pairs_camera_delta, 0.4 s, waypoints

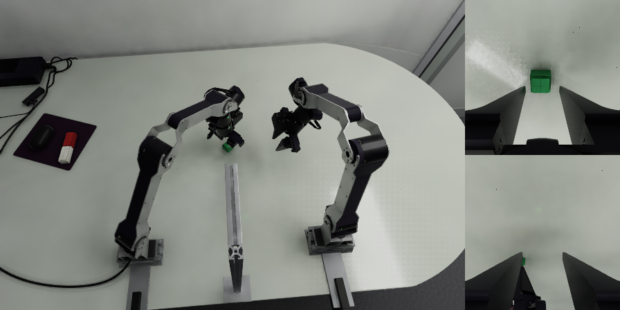R 151 -41 962, -40 52 76, 14 85 -51, 48. L -21 -49 1038, 9 44 90, -74 -57 35, 48. Camera 913, -2 -51 -86

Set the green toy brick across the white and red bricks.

R: position x=+0 y=+0 z=+0 rotation rx=+0.1 ry=+0.0 rz=-0.1 grip=+1 | L: position x=+3 y=+12 z=+22 rotation rx=-0.4 ry=-0.4 rz=+0.7 grip=+1
